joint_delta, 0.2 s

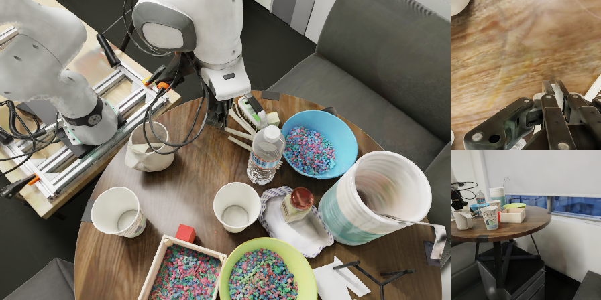R joints 16 -19 11 -143 -5 128 12, 406 183 45, 10 -7 -99, -30 95 -10, 9. Camera 660 -93 651, -30 34 -89, 74 67 1

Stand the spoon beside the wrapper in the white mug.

R504477505505487457494491
